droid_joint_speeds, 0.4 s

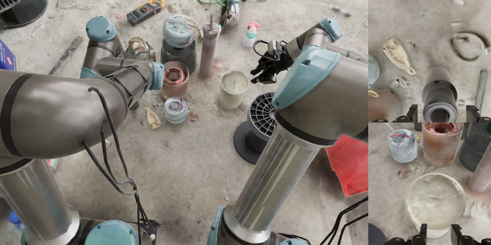R joints 69 -57 93 -113 -60 63, 647 -168 173, -1 54 -84, 100 4 1, 34. L joints 88 -71 114 -144 -91 3, 573 321 180, 17 -1 -99, 8 100 0, 64. Camera -12 57 1034, 45 3 -89, 10 -100 2

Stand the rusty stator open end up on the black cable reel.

[0.00, 0.00, 0.00, 0.00, 0.00, 0.00, 0.61, 0.00, -0.08, -0.04, 0.12, 0.00, 0.00, 0.27]
